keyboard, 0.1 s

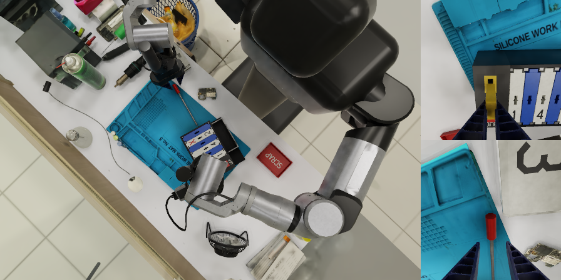R -132 1002 284, 8 98 -16, 87 0 49, 33. L 2 917 -44, 0 100 0, -49 0 87, 11. Camera 1051, 0 100 8, 100 0 0

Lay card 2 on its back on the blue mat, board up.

R> w1 L> r4 x11
